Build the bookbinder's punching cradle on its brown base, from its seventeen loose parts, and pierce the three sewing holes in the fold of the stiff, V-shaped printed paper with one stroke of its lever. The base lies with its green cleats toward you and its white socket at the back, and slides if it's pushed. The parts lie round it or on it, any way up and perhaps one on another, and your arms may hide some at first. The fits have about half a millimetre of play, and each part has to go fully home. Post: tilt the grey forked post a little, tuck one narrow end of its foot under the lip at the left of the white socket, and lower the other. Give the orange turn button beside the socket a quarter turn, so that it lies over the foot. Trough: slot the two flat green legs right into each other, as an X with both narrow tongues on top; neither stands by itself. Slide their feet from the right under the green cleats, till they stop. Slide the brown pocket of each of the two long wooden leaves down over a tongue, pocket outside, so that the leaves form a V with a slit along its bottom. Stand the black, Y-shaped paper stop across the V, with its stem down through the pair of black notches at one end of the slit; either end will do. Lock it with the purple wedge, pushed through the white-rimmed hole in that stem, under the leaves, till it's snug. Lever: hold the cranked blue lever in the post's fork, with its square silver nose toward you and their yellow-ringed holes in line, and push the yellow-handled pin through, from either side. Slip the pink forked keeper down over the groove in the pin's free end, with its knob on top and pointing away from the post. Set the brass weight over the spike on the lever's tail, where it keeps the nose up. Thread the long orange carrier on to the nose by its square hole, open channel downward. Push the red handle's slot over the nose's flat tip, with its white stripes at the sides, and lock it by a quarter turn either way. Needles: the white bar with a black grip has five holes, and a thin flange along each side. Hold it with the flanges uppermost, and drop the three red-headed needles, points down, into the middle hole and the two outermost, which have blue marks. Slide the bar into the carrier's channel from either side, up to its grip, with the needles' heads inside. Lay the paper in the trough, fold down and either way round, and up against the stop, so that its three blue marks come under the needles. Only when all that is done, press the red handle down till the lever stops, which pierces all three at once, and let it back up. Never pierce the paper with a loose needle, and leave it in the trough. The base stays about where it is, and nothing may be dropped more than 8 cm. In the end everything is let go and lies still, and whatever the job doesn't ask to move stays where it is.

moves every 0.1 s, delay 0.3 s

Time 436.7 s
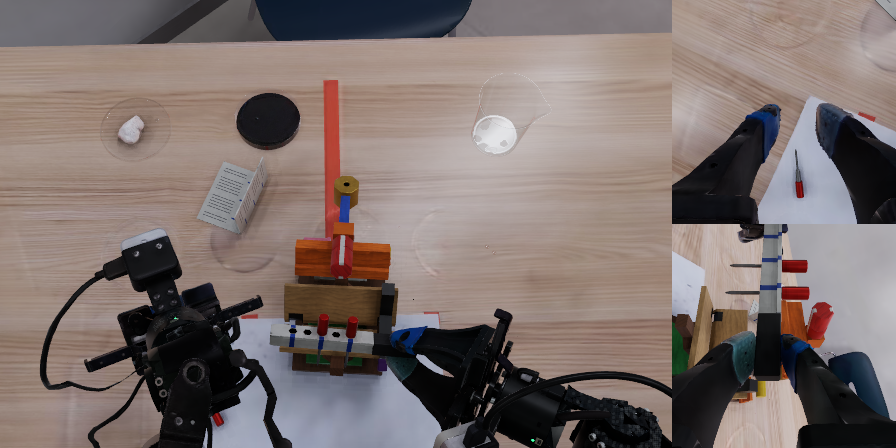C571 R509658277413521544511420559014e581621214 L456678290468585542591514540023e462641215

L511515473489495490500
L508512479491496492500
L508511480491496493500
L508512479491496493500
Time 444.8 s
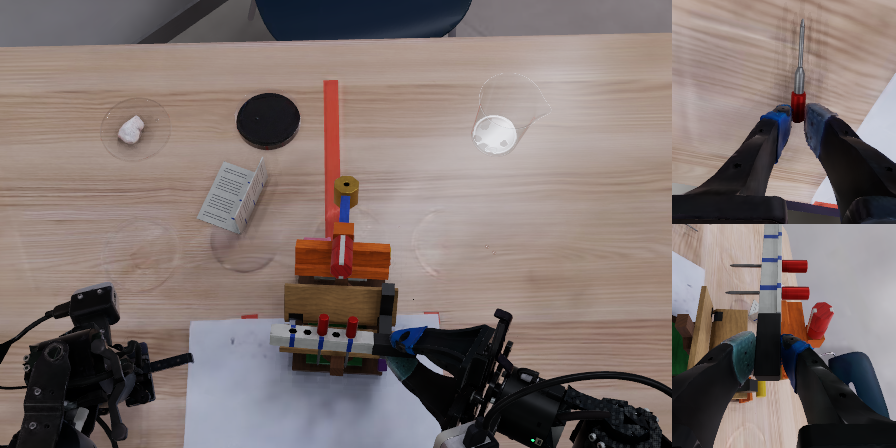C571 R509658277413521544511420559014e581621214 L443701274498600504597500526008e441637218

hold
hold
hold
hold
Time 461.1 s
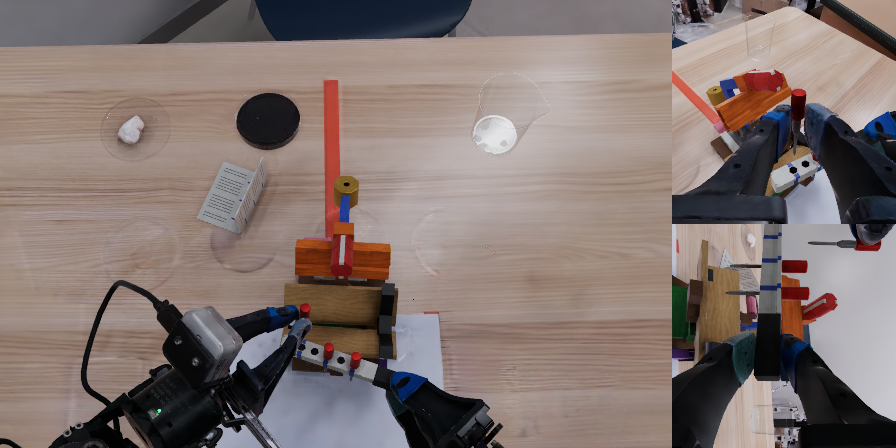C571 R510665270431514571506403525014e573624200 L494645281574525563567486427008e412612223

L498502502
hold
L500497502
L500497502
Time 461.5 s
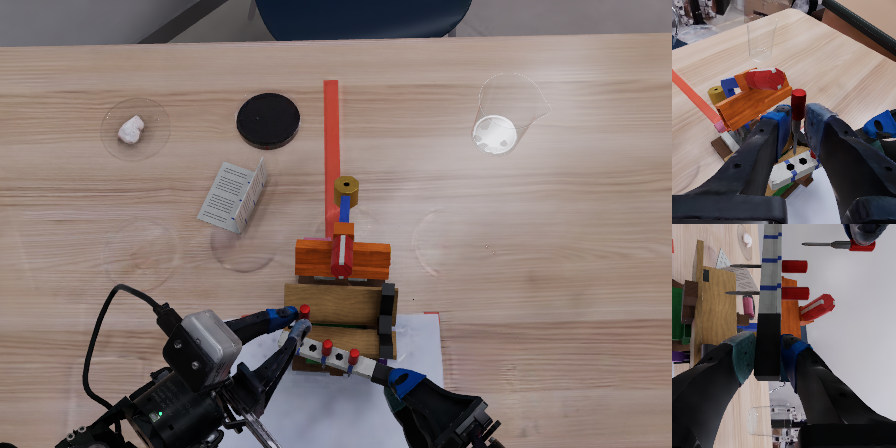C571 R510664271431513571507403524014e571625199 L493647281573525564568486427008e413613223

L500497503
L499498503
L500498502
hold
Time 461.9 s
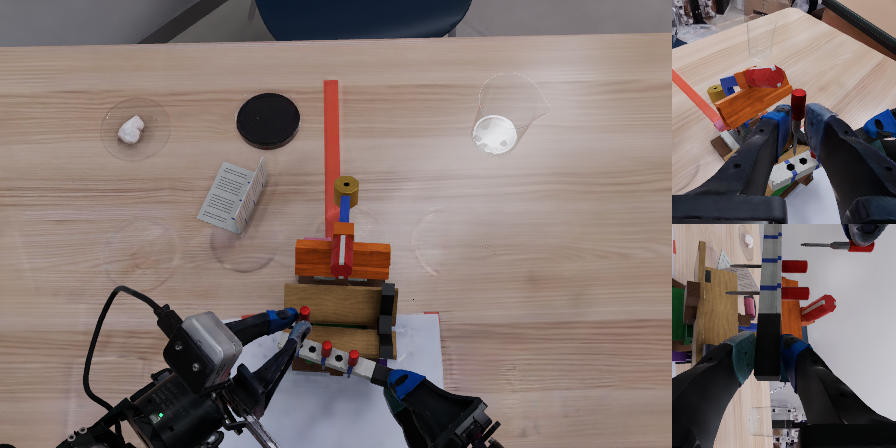C571 R510665270431513571507403524015e571625199 L494647281573524564567487427008e413613223

hold
L499503500
L498506500499500500492
L498510499
L499510498
L499513496
L500514496498502500492
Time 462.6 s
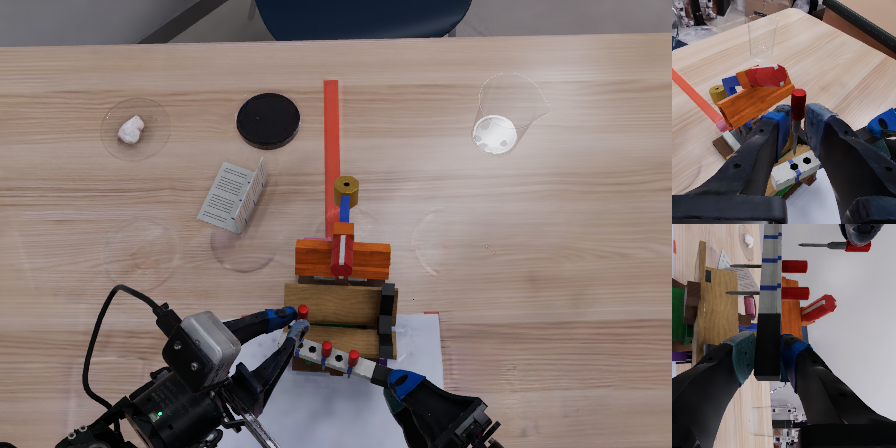C571 R510665270431513571507403524015e571625198 L493648282573524564568487427008e413613223

L499515496
L499512496
L499511497
L500507497
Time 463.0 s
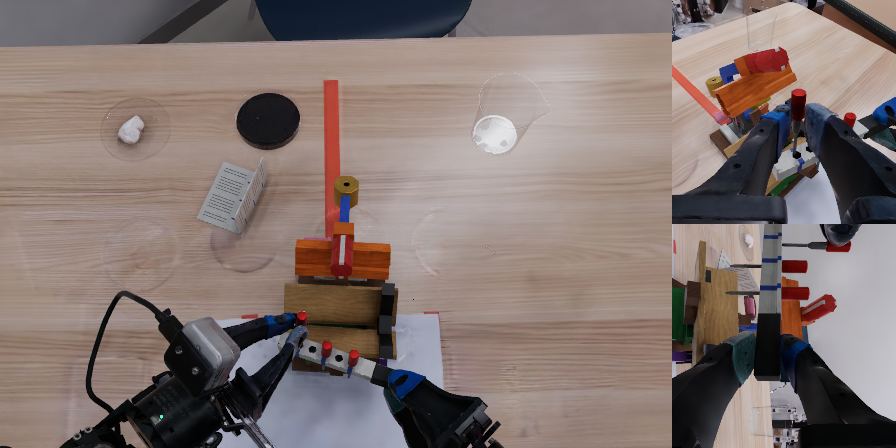C571 R510665270431513571507403524015e571625198 L493652281574524563566487426008e414614223

L500507498
L500507497
L499509497
L499509497
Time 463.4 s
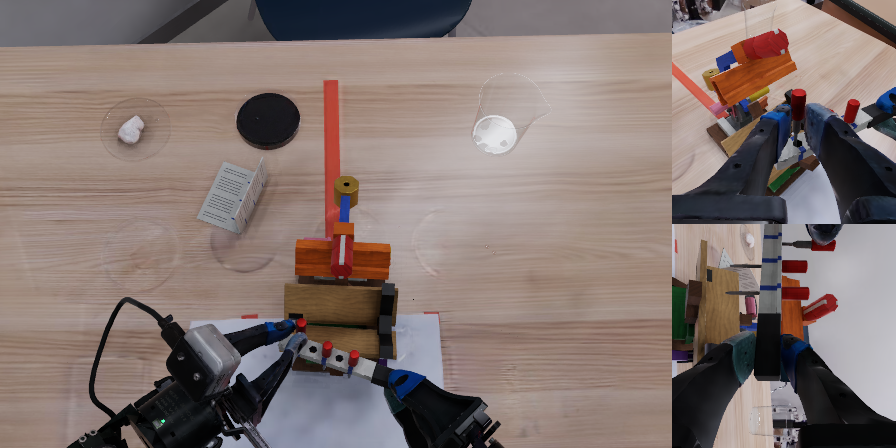C571 R510665270431513571506403525015e571625198 L492655280574524562566486426008e414616222

L499507498
L500504498
L500502499
L500502498
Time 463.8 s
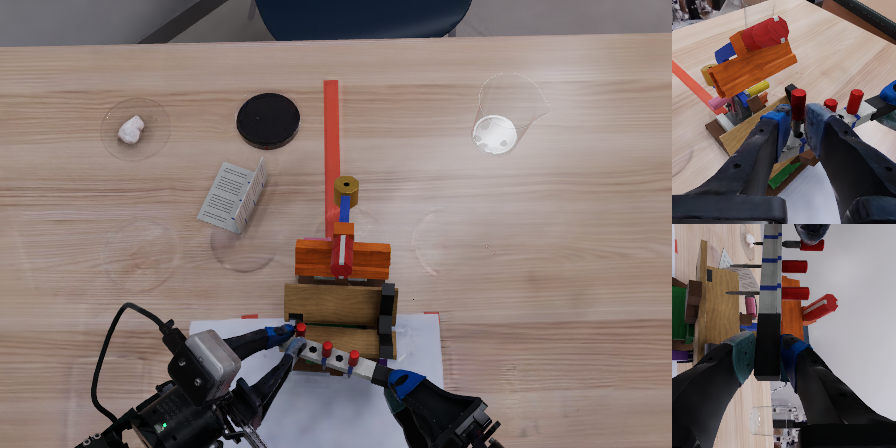C571 R510665270431513571506403525015e571625198 L492657279574524562566486426008e415616222

L500502499
L500502499
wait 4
L500495502
L500489505
L501484507
L501481507
L500481507
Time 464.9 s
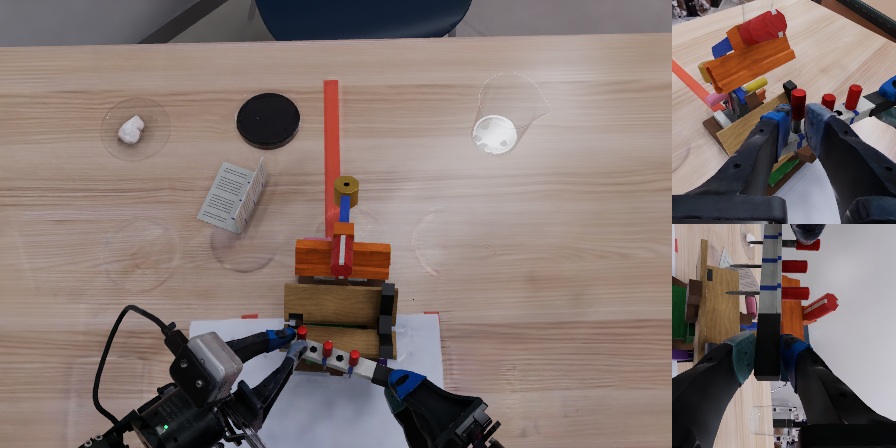C571 R510665270431513571506403525015e571625198 L492658279574526562566485427008e415616222

L500481506
L500482506
L500482506
L500487505
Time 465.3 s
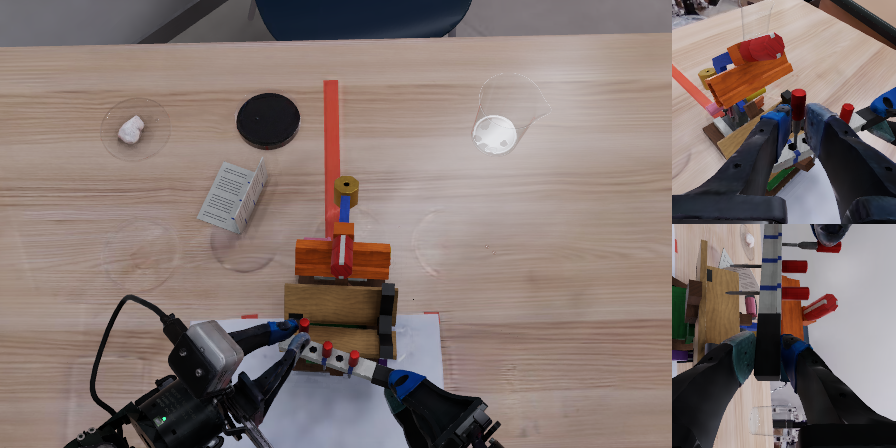C571 R510665270431513571506403524015e571625198 L493653280575526561566485426008e414615223

L499492504
L499495503
L499496503
L499496503
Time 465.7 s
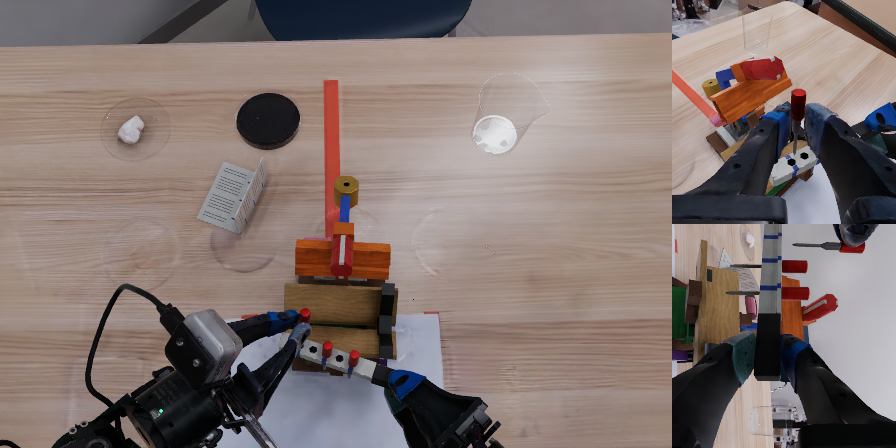C571 R510665270431513571506403524015e571625198 L493649281575526561566485426008e413613223

L499496503
L500497502
L500498501
hold
hold
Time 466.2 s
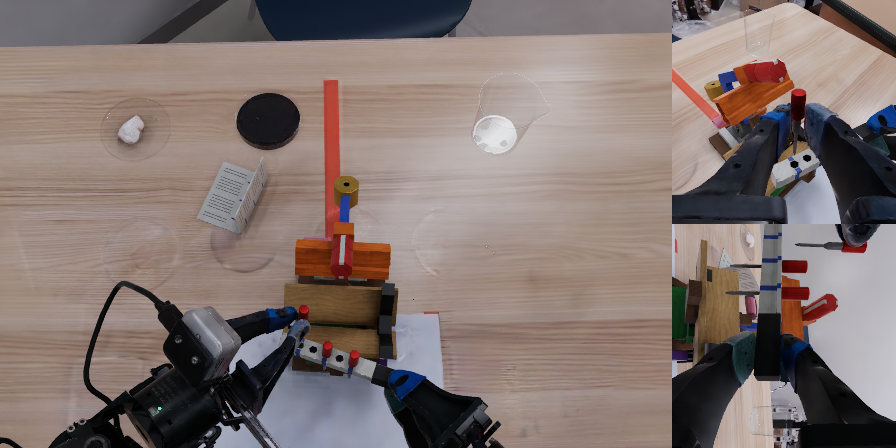C571 R510665270431513571506403524015e571625198 L493648282575525562566485426008e413613223

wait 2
L500502498
L501504497499501499492
L500506496
L500508496
L500507497
L501505497
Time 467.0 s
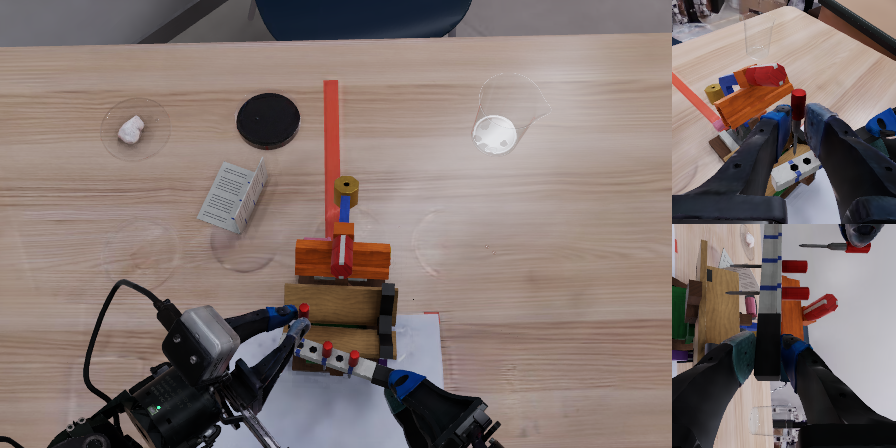C571 R510665270431513571506403524014e571625198 L493648282575524562566485426008e413613223

L502503498
L502503497
L501502497
L501502497
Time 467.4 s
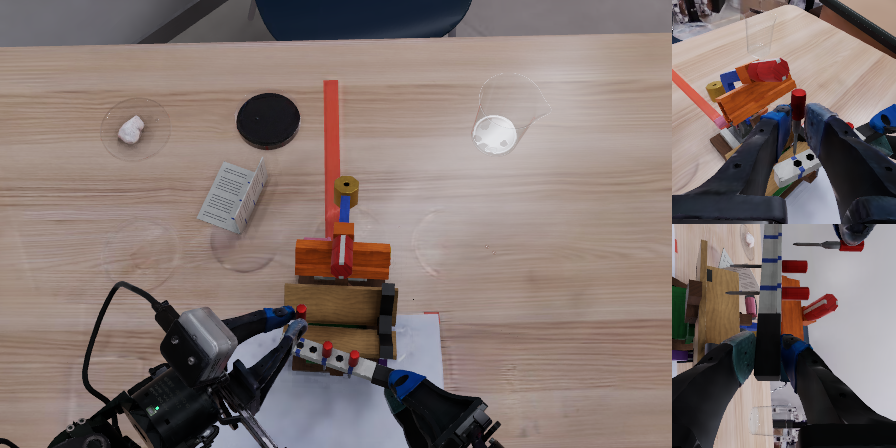C571 R510665270431513571506403524014e571625198 L493649282575524562566485426008e413613223

L501502498
hold
hold
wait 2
L500501500
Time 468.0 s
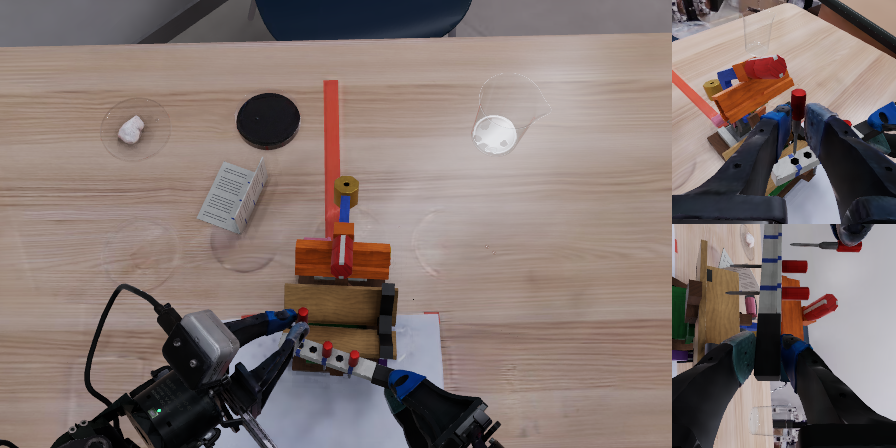C571 R510665270431513571506403524014e571625198 L493649281575524562566485426008e413614223

L499502499
L499504499
L499506498
L499509497
L499512496
L499513497
L500511497
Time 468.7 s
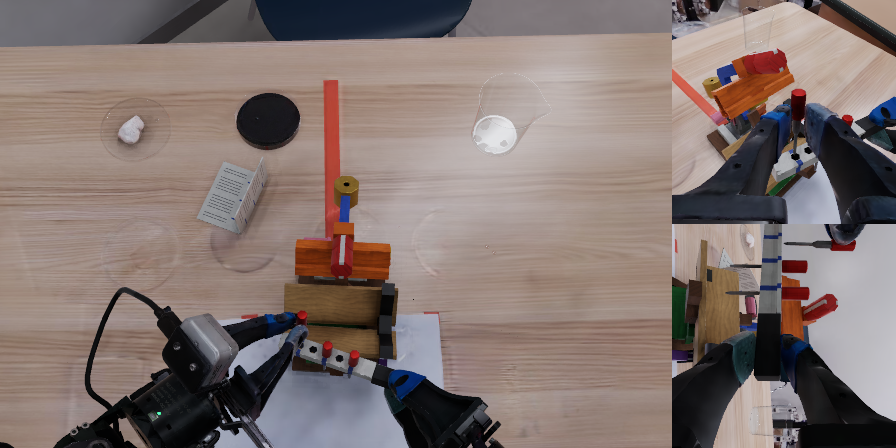C571 R510665270431513571506403524014e571625198 L493651281575524562566485426008e414614223

L500508498
L500508498
L499508498
L499508497
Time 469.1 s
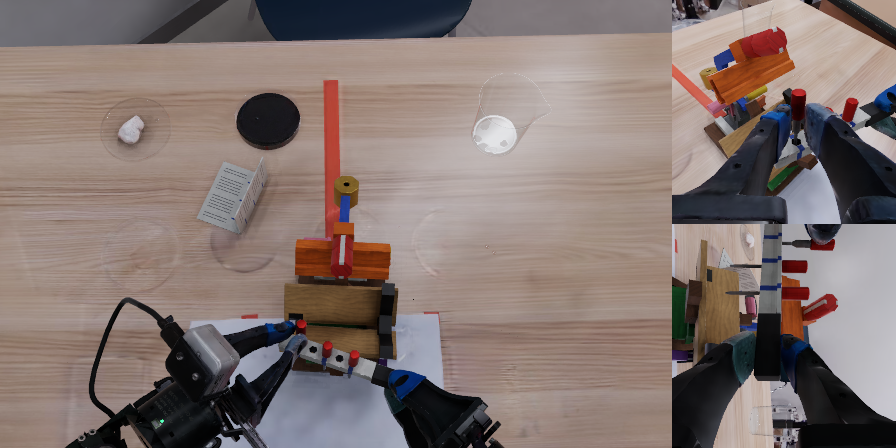C571 R510665270431513571506403524014e571625198 L492655280575524561566485426008e414615222

L500506498
L500503499
hold
hold
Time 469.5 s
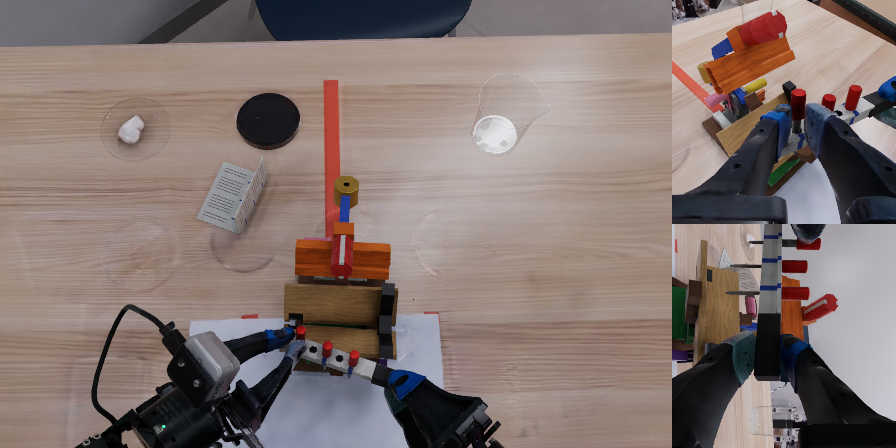C571 R510665270431513571506403524014e571625198 L492658279575524561566485426008e415617222

hold
L500500500500499500514
L500500500500499500509
L500500500499500500506
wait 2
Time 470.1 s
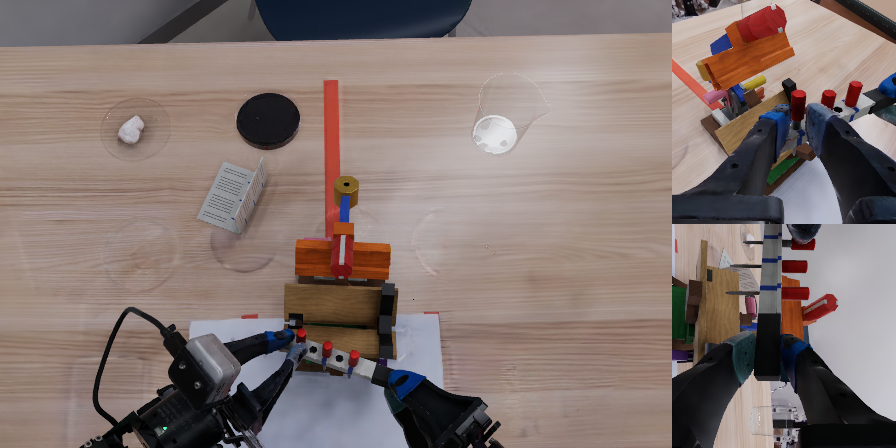C571 R510665270431513571506403525014e571625198 L492659278575525562566485426018e415617222

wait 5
R514502505498499501490 L492495494
R528503510495498501490 L484491489501500500500
R528504510497498499490 L484494489
R528503511497497499490 L480499492503502501500
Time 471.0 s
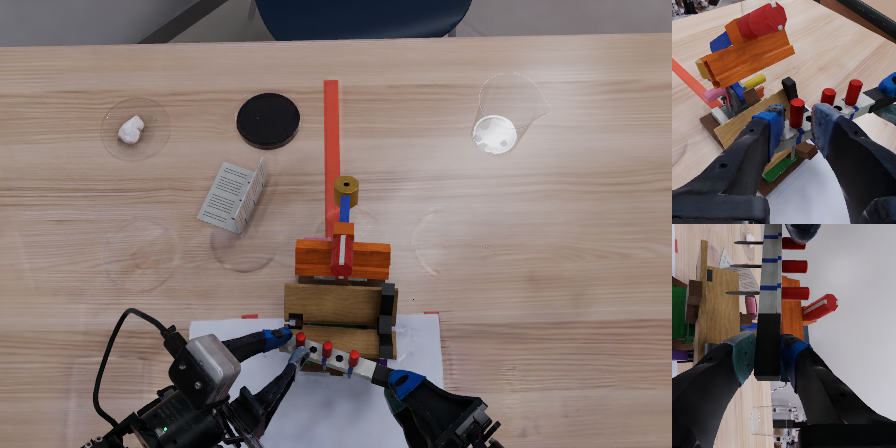C571 R510665270430513570509404526014e572624199 L492658278575525561566484426017e414616221

R530504511495495500490 L475499495506504500500
R539505516494496499490e512493512 L469502497508504502500
R525503512497498499490e505498506 L478503499505502503500
R524503512496498500490 L479502500505503502500
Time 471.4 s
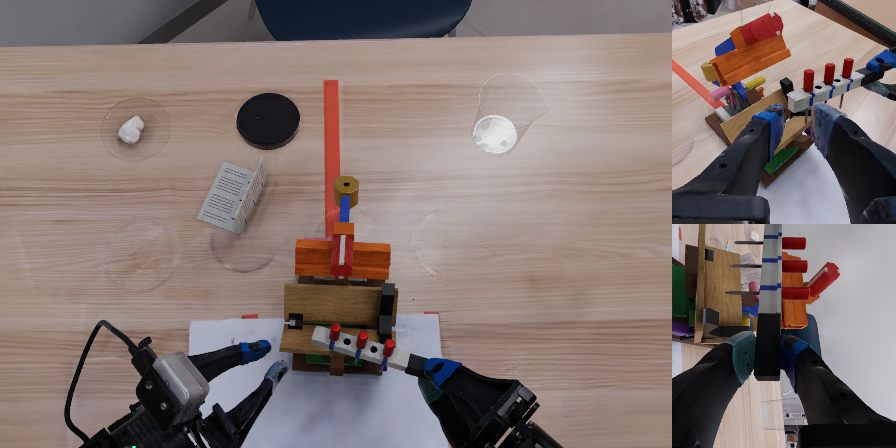C571 R522666274426517566508406533014e577622203 L485655274577520560563487423017e411610220

R528504513493495501490 L476498501509506501500
R538505520492495500490 L469499504511506502500
R526502515496498499490 L478500504507503502500
R522504518494497500490 L476500504508504502500
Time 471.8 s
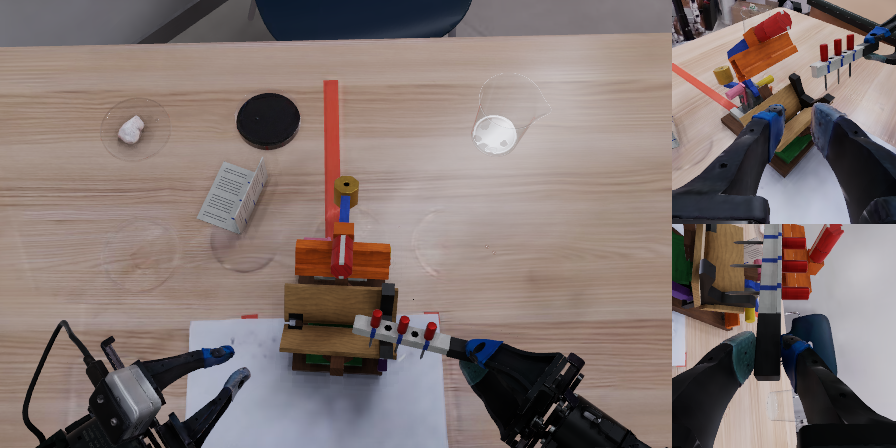C571 R531668278422521560508409541014e580620207 L477655273581515557558494419017e410607219

R522506520489493502490 L472498501511507500500
R525504525491495501490 L470500504510505501500
R515502522493496501490 L474500504509504501500
R505504516493496502490 L479498503509505500500
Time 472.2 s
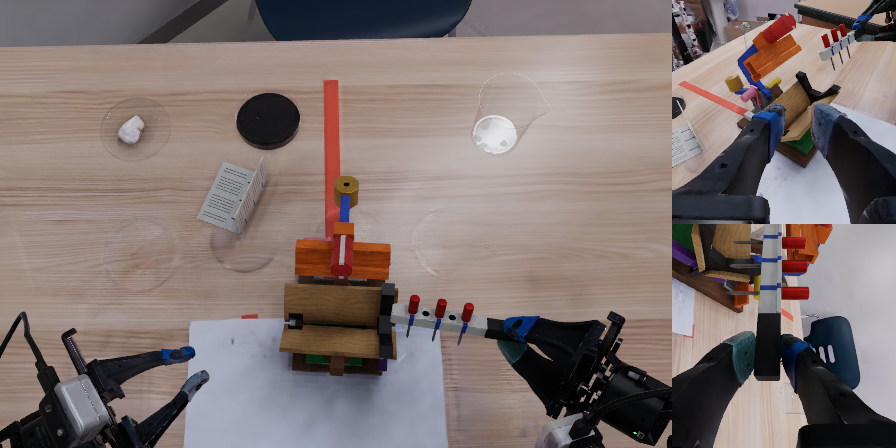C571 R539669283419526552505414550014e581621214 L469654272585510552552503415017e409606220

R502503514495497502490 L481499504507504501500
R502502512496498501490 L485499504506503501500
R502502509496498500490 L488499503505502500500
R502501506497498501490 L492499503504501500500
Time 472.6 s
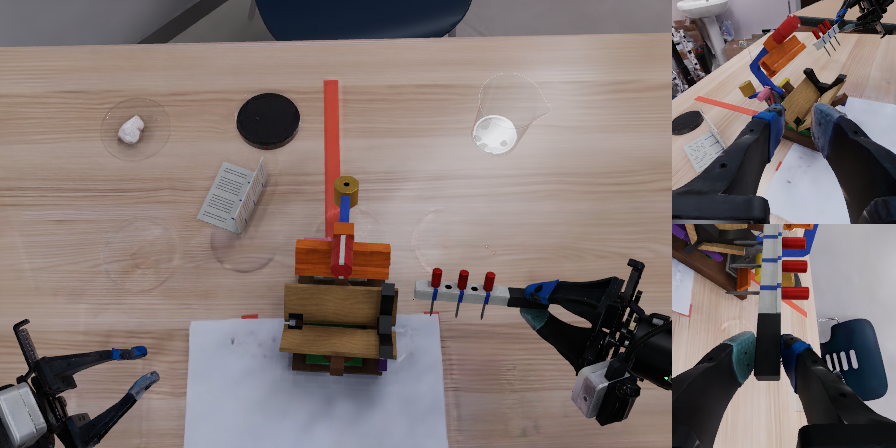C571 R545670292415529544503420560014e579623225 L458654272589504546545515412017e410607221

R499500506 L497500502
R496501505498500500490 Le502505497
R495500504 Le502504496
R495500502
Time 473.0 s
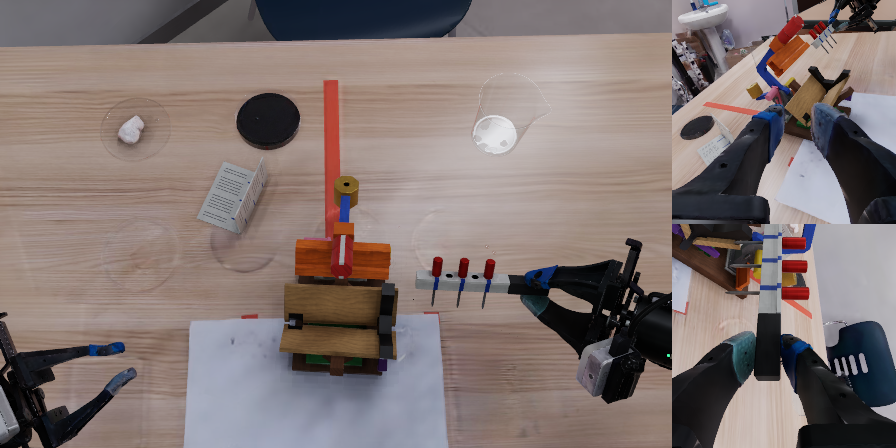C571 R545671294414530540502422563014e578624230 L455654273590502544543519412017e410608222

R492499502 L500503498
R493499500
R496500499
hold
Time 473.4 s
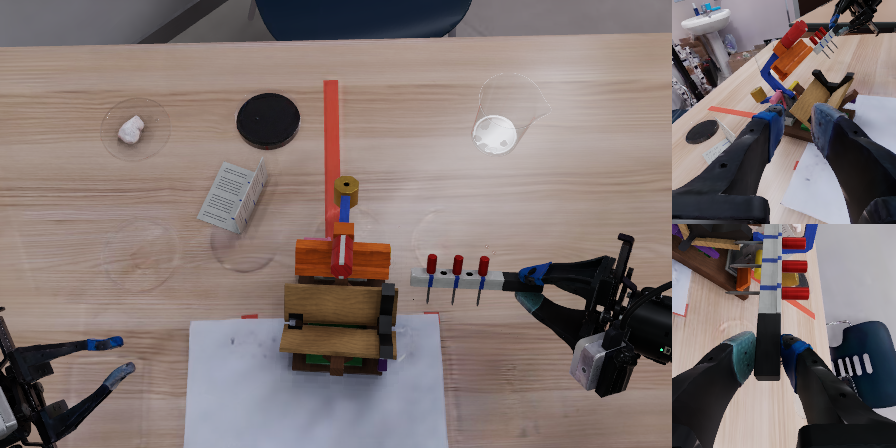C571 R543671295414531540502423564014e577624231 L455653274590501544543521412017e411609221

hold
hold
R498499501498501501490
R497497502497501501490
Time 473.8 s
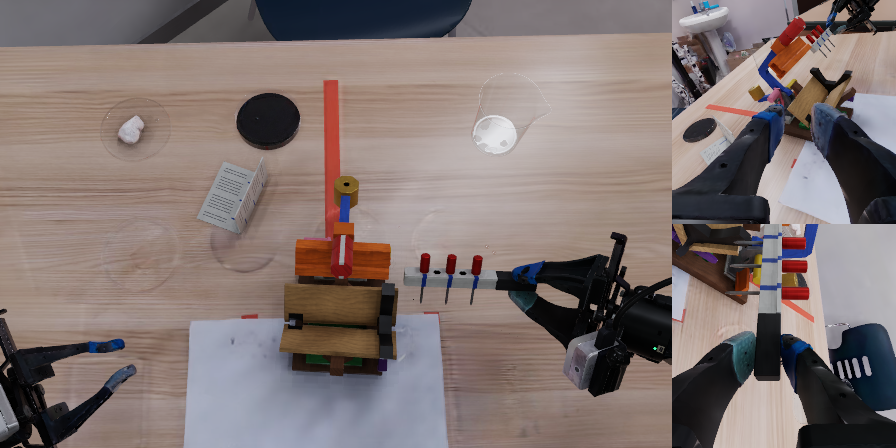C571 R542671295413531539502423564014e577624230 L455653274590502544543520412017e411609221

R494497502
R493498501
R493499500
R496499500
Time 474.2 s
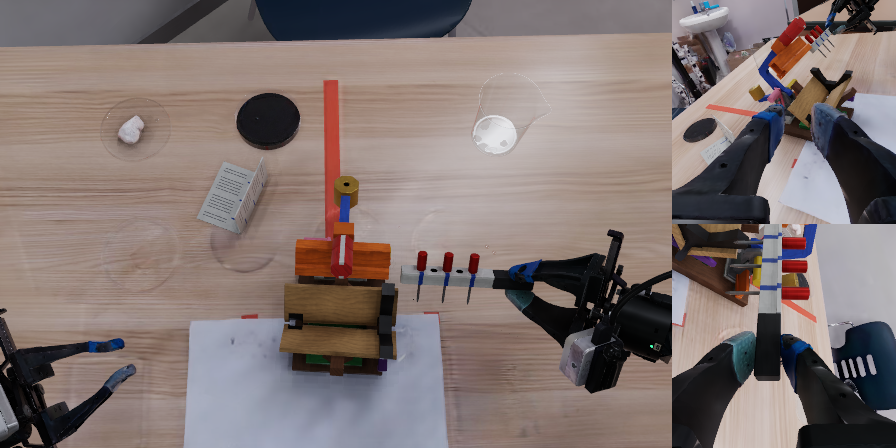C571 R541671295413531539503425566014e577624230 L455653274590502544543520412017e411609221

hold
hold
hold
hold
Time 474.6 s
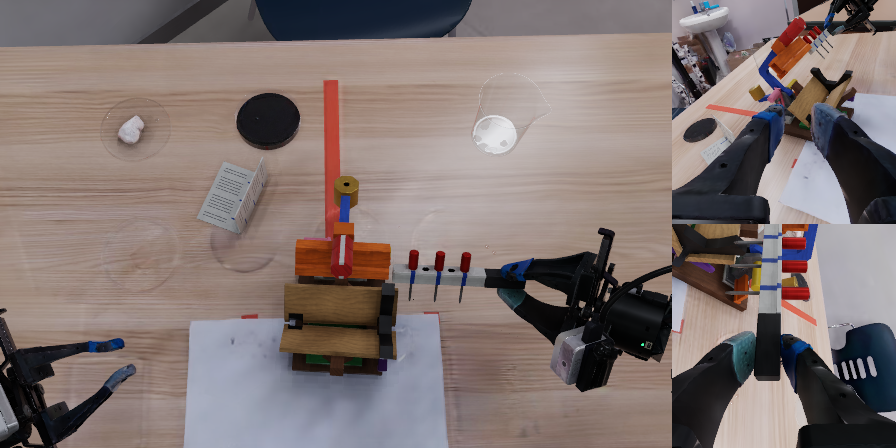C571 R539671295414531539503425566014e577624230 L455653274590502544543520412017e411609221

R499500500
R497500500
R495499500
R493500499
R492500499
R493500500
R496500500
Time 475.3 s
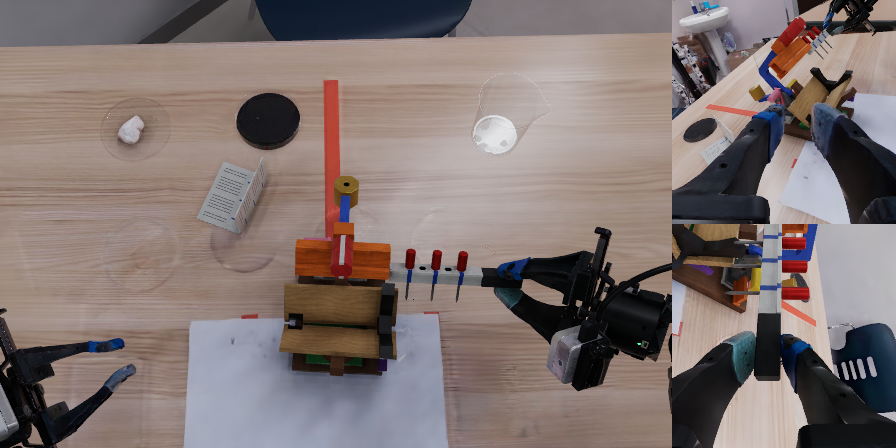C571 R538671295414531539503425566014e577624230 L455653274590502544543520412017e411609221

hold
hold
hold
R494500501
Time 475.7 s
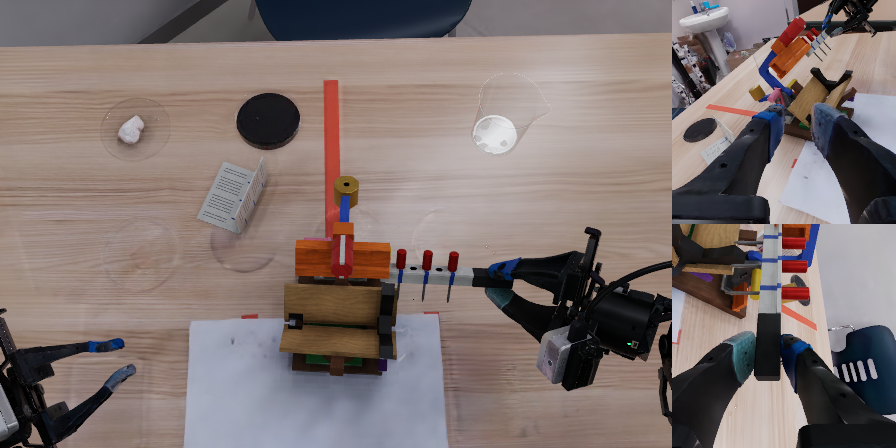C571 R536671295413531539503425566014e577625229 L455653274590502544543520412017e411609221

R488501502
R483500501
R483500501
R484500501
R484500502
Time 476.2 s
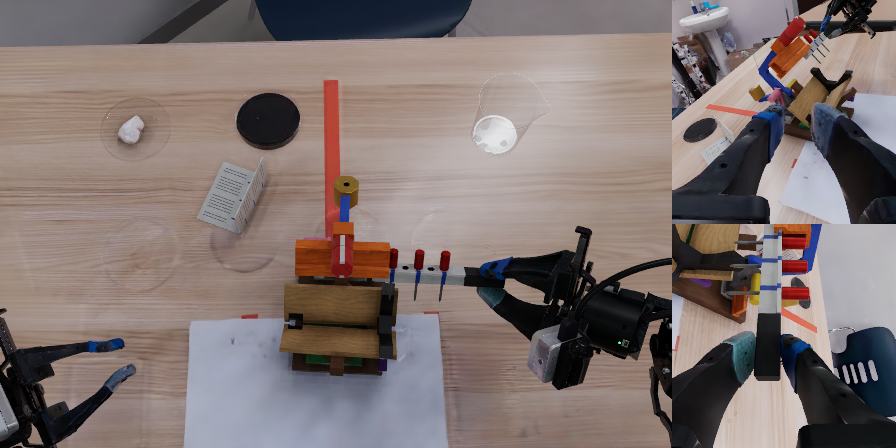C571 R532671296413531539503425566014e576626229 L455653274590502544543520412017e411609221

R485500502
R486500502
R487500501
R488500501
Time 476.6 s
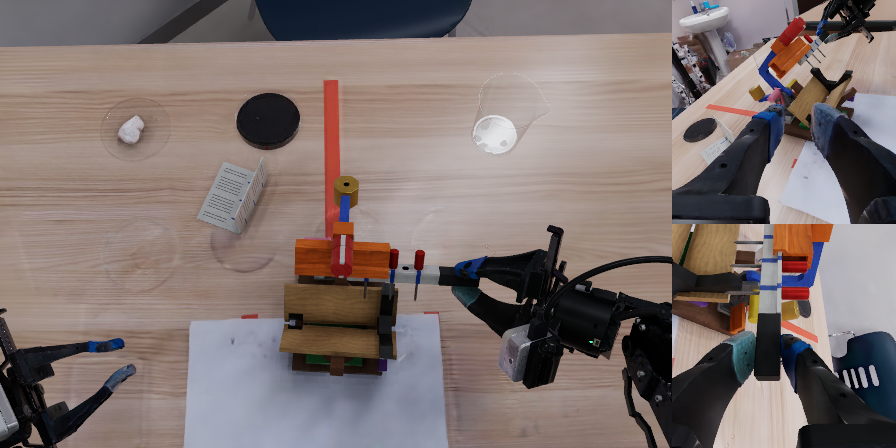C571 R527671296413531539503425566014e575627229 L455653274590502544543520412017e411609221

R488500501
R488500502
R488501502
R490500501
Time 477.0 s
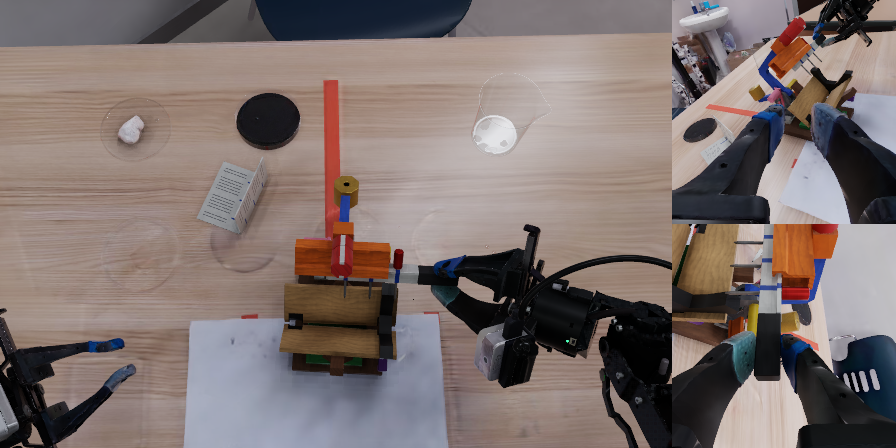C571 R521671296413531539503425566014e573628229 L455653274590502544543520412017e411609221

R492500501
R493500501
R492501501
R492501501
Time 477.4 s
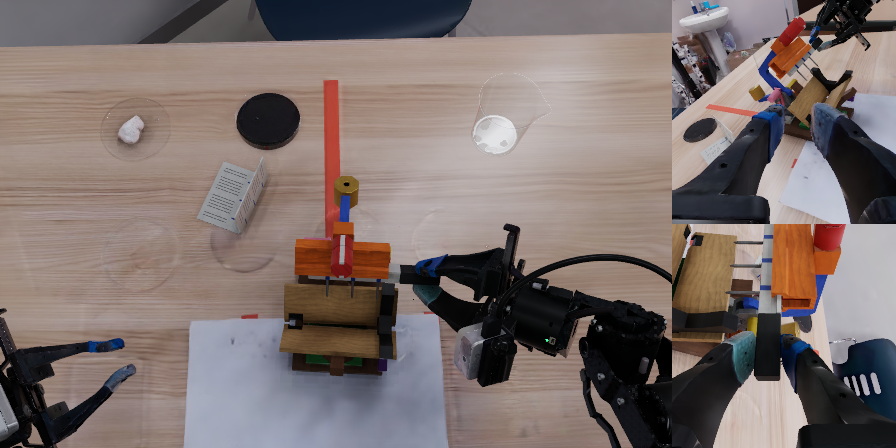C571 R517671296413531539503425566014e572629229 L455653274590502544543520412017e411609221

R495500501
R498500501
hold
hold
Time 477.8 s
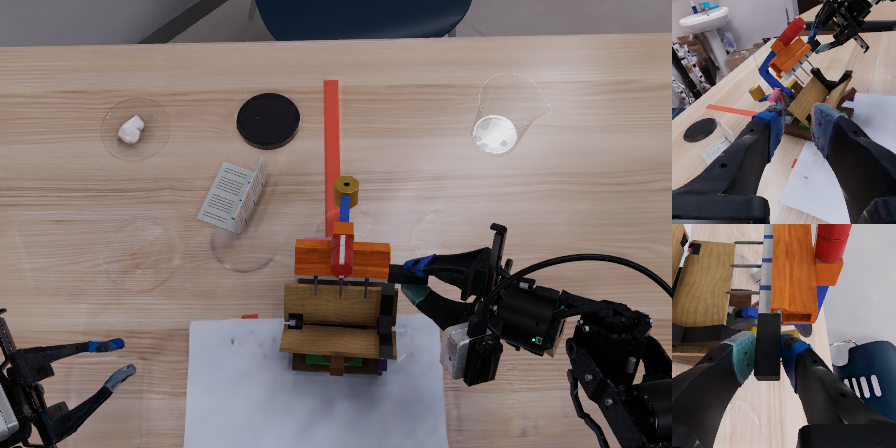C571 R514671296413531539503425566014e571630229 L455653274590502544543520412017e411609221

hold
R500500501500500499514
R500500501500500499509
R500500500500499500506
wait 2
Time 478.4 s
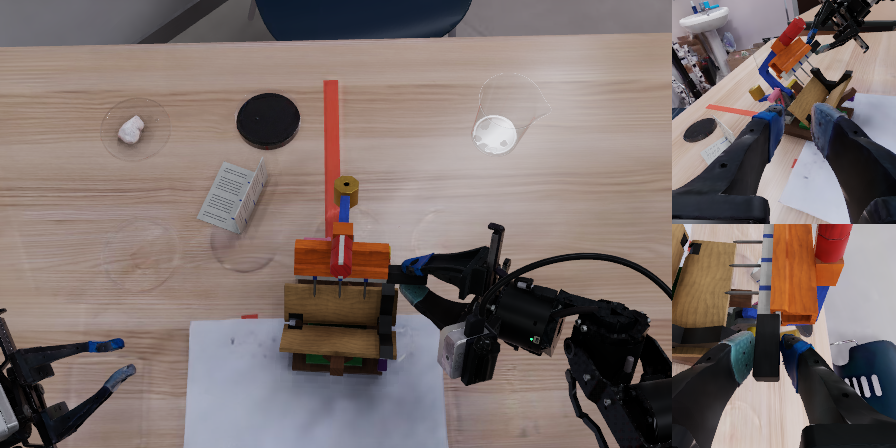C571 R514671297414531539503425566020e570630229 L455653274590502544543520412017e411609221

hold
R504493491 L505508509495494501500
R508485483 L509516518491488503500
R516483478495501504500 L513518521490487503500
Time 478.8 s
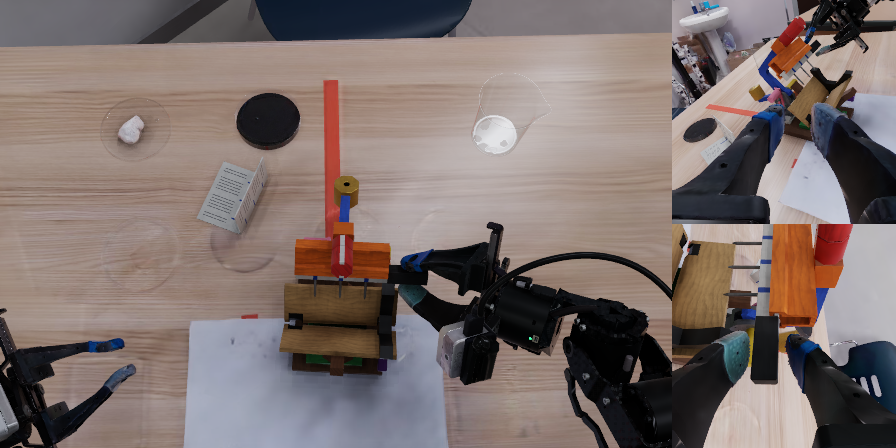C571 R514671297413531539503425566023e571630228 L455653274590502544543520412017e411609221

R522486478491503509500 L513517522491486503500
R525491480488503511500 L512516523491486502500
R525495482487503512500 L512516522491486502500
R526495485487504512500 L513516524491486503500
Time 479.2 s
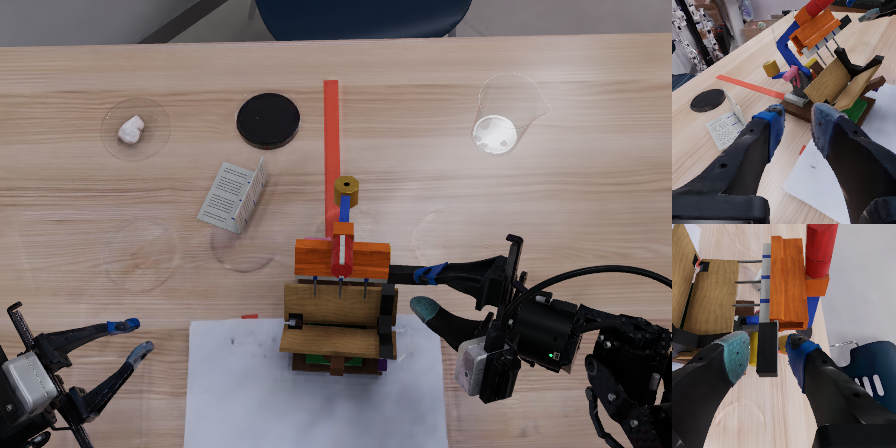C571 R517665291412528539507428569023e575627224 L457660281581513558556513418017e412611221

R528497484486504512500 L514514526491486502500
R528496484486503512500 L514513526491486502500
R528496485486504512500 L513513527492485502500
R528495486486504512500 L514513526492486502500
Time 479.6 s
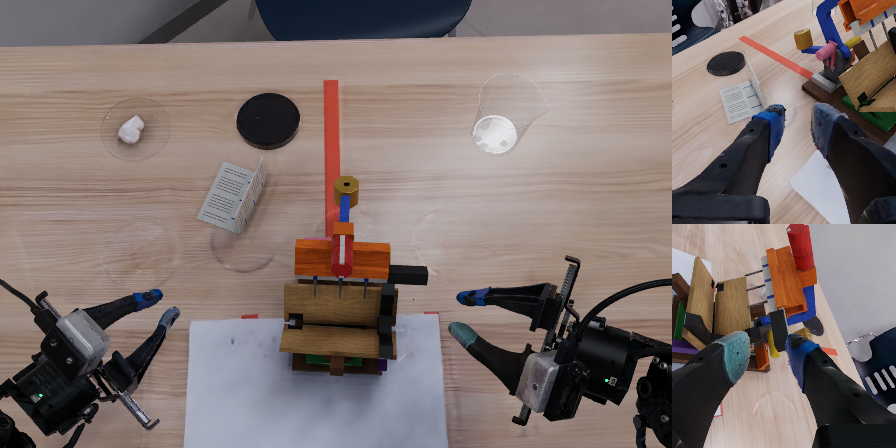C571 R526661284409519538522444580023e579623219 L460668291566526571572506431017e414615221

R527496485486504511500 L515513525492486502500
R518499491492502506500 L511505517496492500500
R515499492493502505500 L510504516497493500500
R515497492492502507500 L505509516495491502500
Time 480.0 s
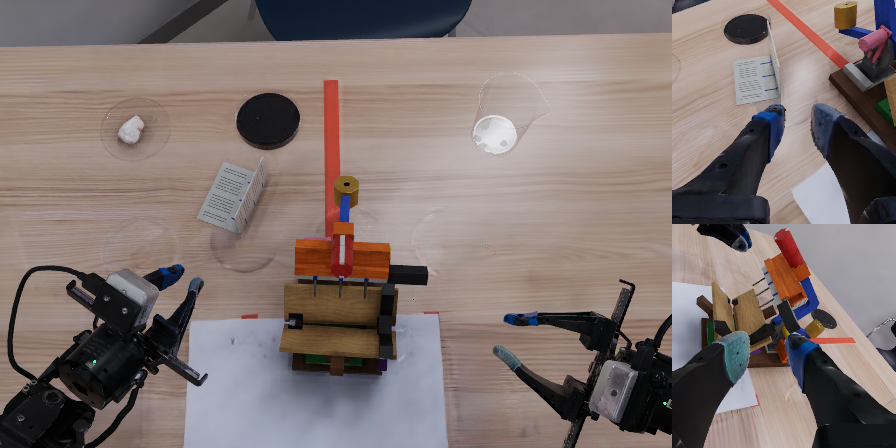C571 R538658278409508540536469588023e582619216 L463677302545542579586501449017e419621224

R516498491492502507500e508489502 L506509516495491501500
R512499493494502504500e508489504 L506505513497494500500
R506501496 L504503511498496500500
R503499499 L504503510
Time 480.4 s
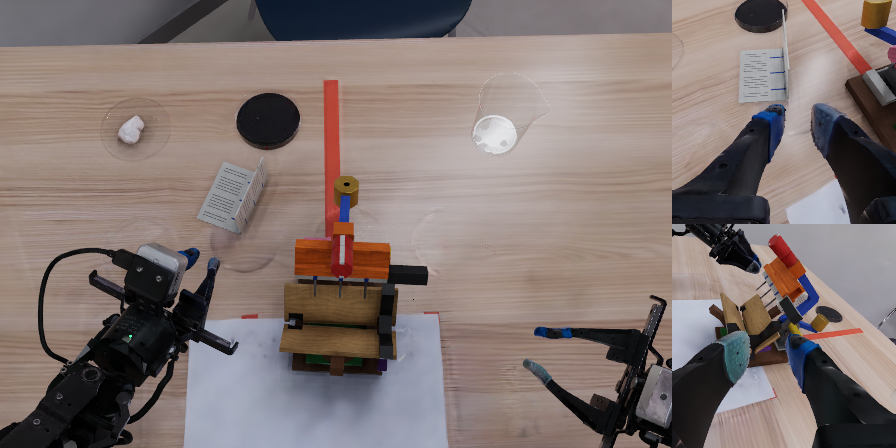C571 R543657275409503542541482590023e584617215 L466680307537547580591500459017e423625227

L503503509500498500500e509507503
L503503508499498501500e509506502
L504503507
Re504495506 L505504506499499500500
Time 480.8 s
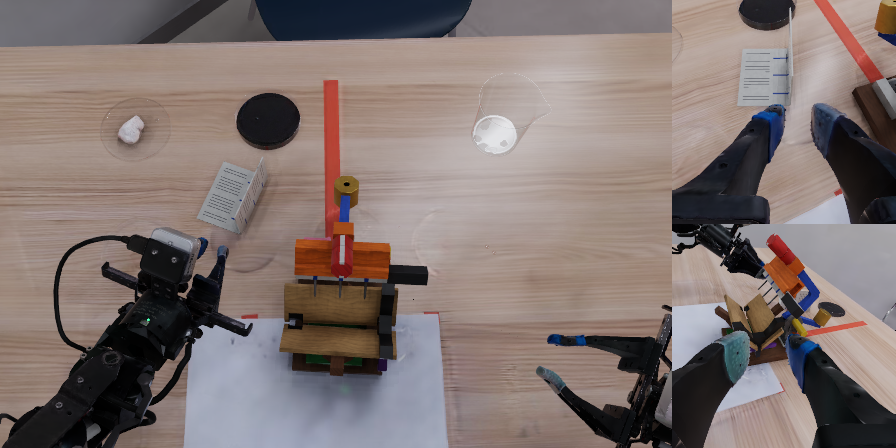C571 R544657275409504542541484590023e586615216 L467682311533549581593500462017e426628229

Re504495506 L503503506
L502501504
L501500502
hold
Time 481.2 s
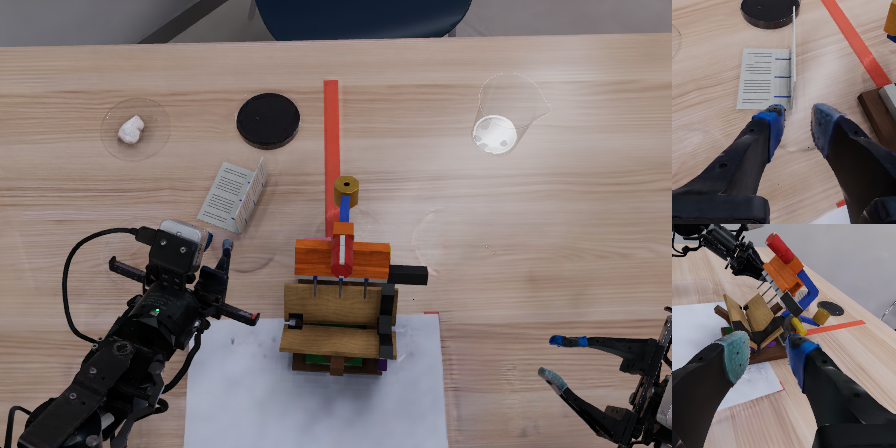C571 R545657274410504542541485590023e586614216 L468684312531550581593499464017e429629230

hold
hold
hold
hold
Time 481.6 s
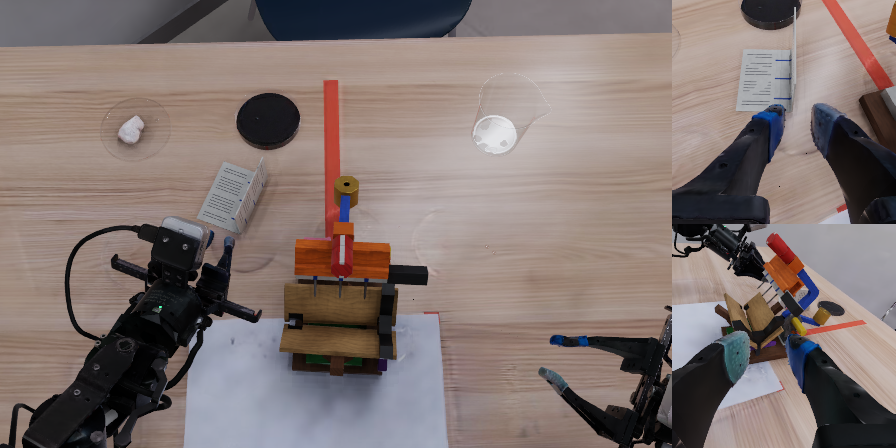C571 R545657274409504542541484590023e586614217 L468684313531551581593499464017e429630231

hold
hold
L503503507
L506506512
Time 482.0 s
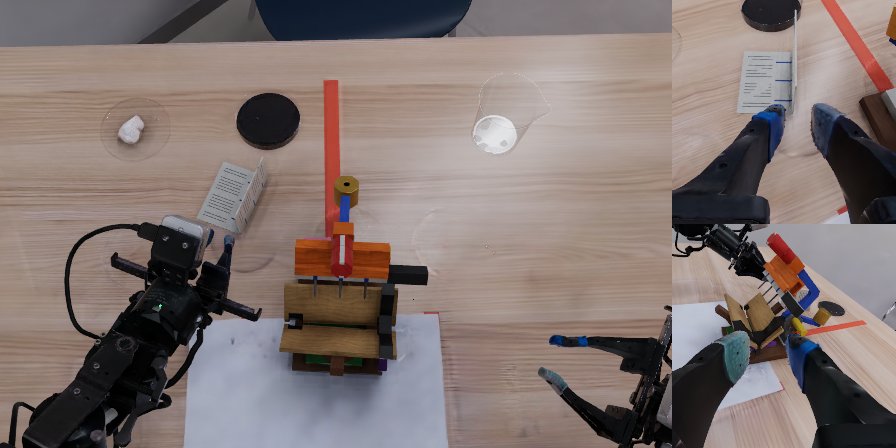C571 R545657274409504542541484590023e587614217 L468684313531550581593500464017e430630232

L508506514500501499500
L507502509
L504502508
L503503507
L504504507
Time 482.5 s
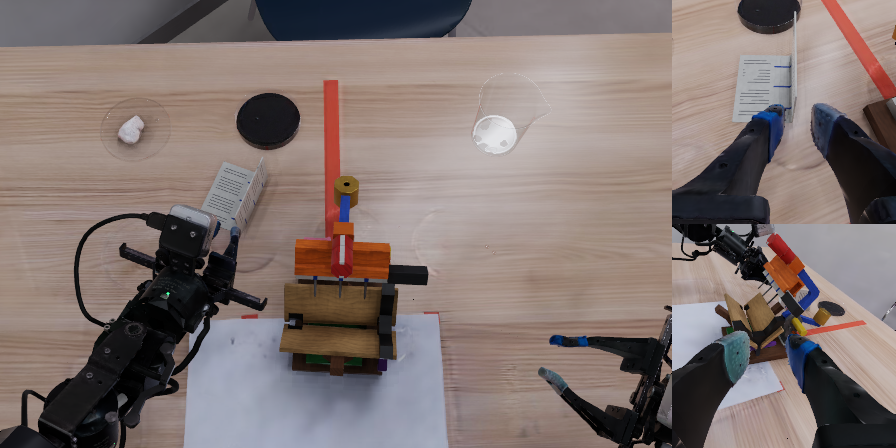C571 R545657274409504542541484590023e587614217 L470686317532551580593499464017e433631234

L504503507
L503502505
L503502505
L503503505
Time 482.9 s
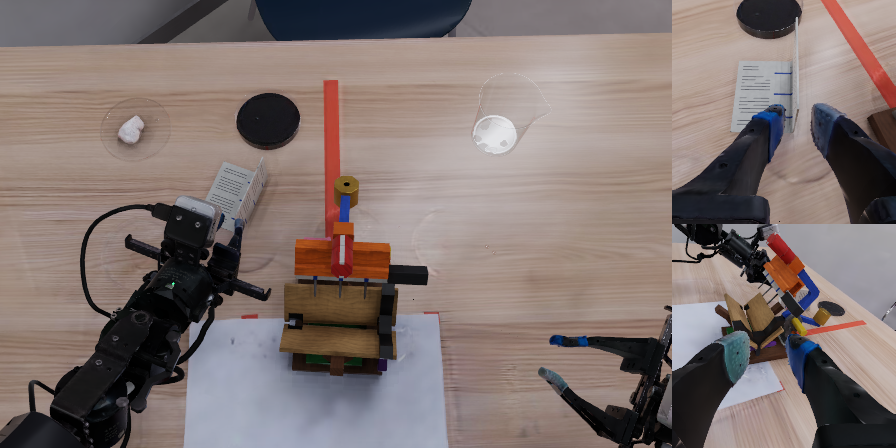C571 R545657274409504542541484590023e587614217 L471687319532551580593499464017e435631237

L503503504
L502501502
hold
L501500500500501500483
